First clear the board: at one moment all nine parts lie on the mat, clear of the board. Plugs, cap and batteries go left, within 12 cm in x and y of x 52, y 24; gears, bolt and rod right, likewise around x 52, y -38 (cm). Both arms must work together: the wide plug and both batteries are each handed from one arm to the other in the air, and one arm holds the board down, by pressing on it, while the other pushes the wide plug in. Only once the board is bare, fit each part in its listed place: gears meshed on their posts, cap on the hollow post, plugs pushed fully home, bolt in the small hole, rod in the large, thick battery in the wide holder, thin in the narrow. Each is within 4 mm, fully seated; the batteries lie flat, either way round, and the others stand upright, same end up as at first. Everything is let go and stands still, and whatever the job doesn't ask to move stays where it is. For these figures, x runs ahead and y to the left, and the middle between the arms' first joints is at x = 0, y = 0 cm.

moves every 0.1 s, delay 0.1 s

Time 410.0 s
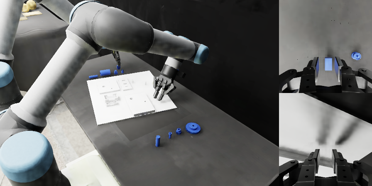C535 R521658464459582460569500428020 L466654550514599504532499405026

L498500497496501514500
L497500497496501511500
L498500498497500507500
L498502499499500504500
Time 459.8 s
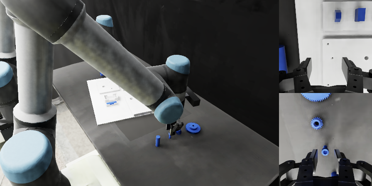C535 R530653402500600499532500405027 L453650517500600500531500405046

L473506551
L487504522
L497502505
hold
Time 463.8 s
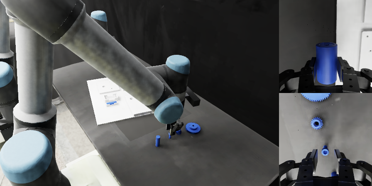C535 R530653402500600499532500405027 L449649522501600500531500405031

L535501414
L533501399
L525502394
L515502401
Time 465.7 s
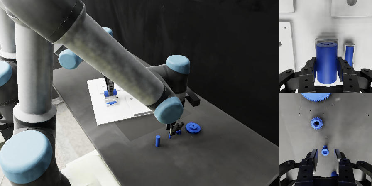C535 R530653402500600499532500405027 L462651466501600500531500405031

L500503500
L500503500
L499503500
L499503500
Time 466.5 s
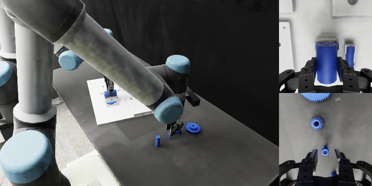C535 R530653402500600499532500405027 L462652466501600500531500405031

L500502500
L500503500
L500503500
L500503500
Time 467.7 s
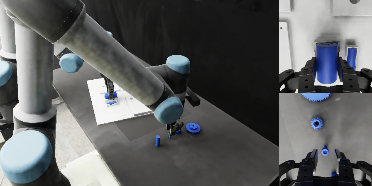C535 R530653402500600499532500405027 L462655466501600500531500405031

L500502500
L500502500
L500503500
L500503500
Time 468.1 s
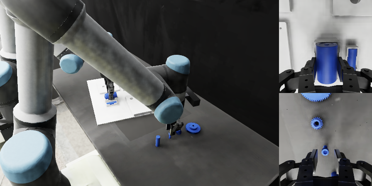C535 R530653402500600499532500405027 L462656466501600500531500405031

L500502500
L500502500
hold
L500502500
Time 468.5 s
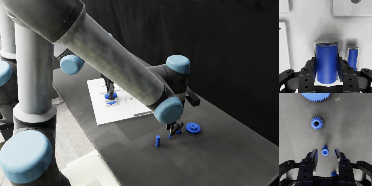C535 R530653402500600499532500405027 L462657466501600500531500405031

hold
L499501500
L500500500
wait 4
L500500500500500500514
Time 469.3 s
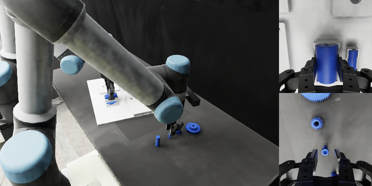C535 R530653402500600499532500405027 L463657466501600500531500405031

L500500500500500500509
L500500500500500500509
hold
L500496500
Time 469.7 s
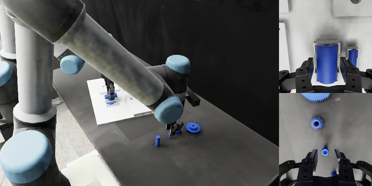C535 R530653402500600499532500405027 L463657466501600500531500405040

L500492500
L500483500
L501476500
L496469508500500499520
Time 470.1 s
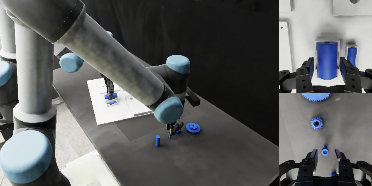C535 R530653402500600499532500405027 L462652466500600500531500405040

L490466516500500500520
L492476515500500500519
L498488507500500499505
L502498501
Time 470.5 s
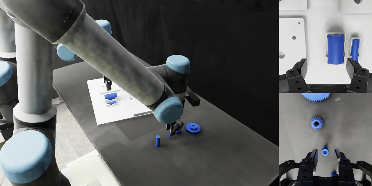C535 R530653402500600499532500405027 L459644470500600500531500405060

L501498500
hold
hold
hold
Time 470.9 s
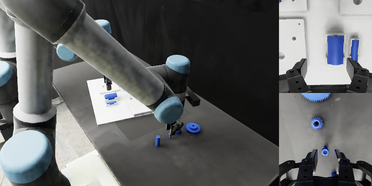C535 R530653402500600499532500405027 L460644470501600500531500405060

hold
L499498507
L495494525
L487489550
L477483573
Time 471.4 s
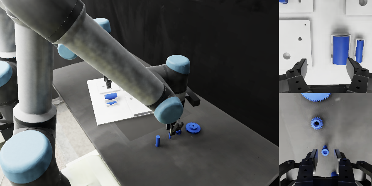C535 R530653402500600499532500405027 L457641482501600500531500405060

L464479589
L451475598
L438474598
L429473591
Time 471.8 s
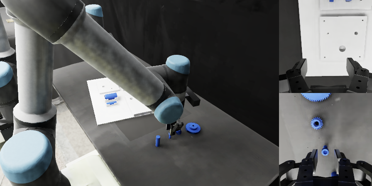C535 R530653402500600499532500405027 L438632516501600500531500405060

L425475580
L429478564
L441482547
L461488527
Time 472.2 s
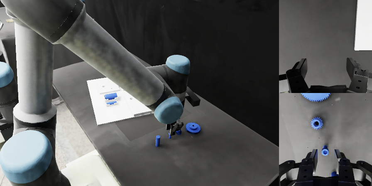C535 R530653402500600499532500405027 L415626537501600500531500405060

L483494512
L496499502
hold
hold
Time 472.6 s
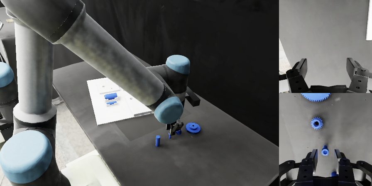C535 R530653402500600499532500405027 L411624540501600500531500405060

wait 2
R500505500
R500514501
R500518501
R500512501
R499504500
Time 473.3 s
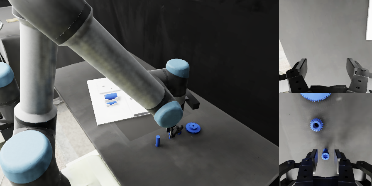C535 R530657402500600500532500405027 L411624540501600500531500405060

hold
hold
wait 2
R500500501500500500473
R500500501500500500473
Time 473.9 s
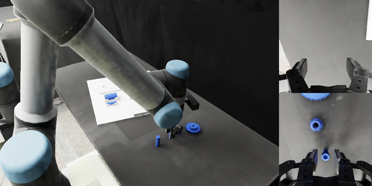C535 R530657403500600499532500405019 L411624540501600500531500405060

R500500500500500500474
R500500500500500500489
R500501500500500500489
R500500500500500500489
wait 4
R500498500
R500496500
R500491500
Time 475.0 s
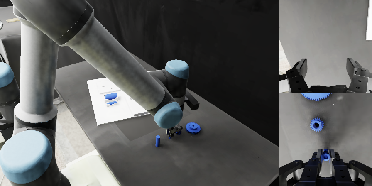C535 R530657403500600499532500405011 L411624540501600500531500405060

R501487500
R497478506
R493472511
R487467519
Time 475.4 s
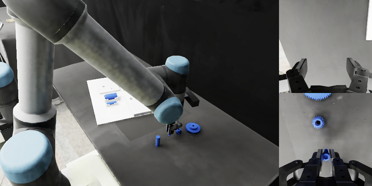C535 R527649405499600499532500405011 L411624540501600500531500405060

R485467522
R490478516
R497489507
R501498501
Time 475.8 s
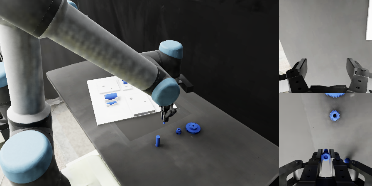C535 R524643409500600499532499405011 L411624540501600500531500405060

R501498501
R501498500
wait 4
R498500507
R493501526
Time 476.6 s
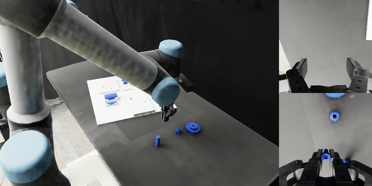C535 R524642410500600500532500405011 L411624540501600500531500405060

R483503554
R470506580
R453509598
R436512608
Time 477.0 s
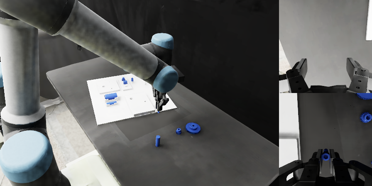C535 R512644440501600500532500405011 L411624540501600500531500405060

R420515611
R407517605
R401518592
R405517574
